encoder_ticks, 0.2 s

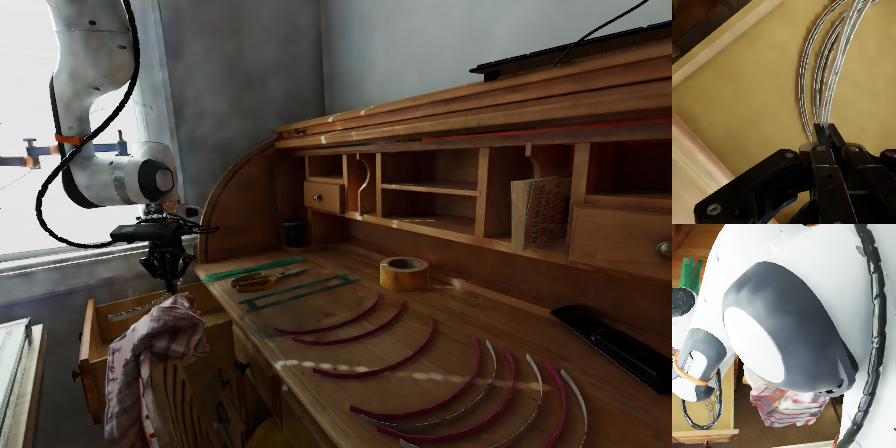R joints 28 24 9 -144 -19 168 5, 337 289 14, -1 0 -100, -77 64 1, 6. Camera 195 -562 316, 60 77 -20, 79 -62 -4
2363,2326,2146,408,1826,3955,2102,6

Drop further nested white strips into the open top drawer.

2422,2416,2084,447,1791,4019,2142,0
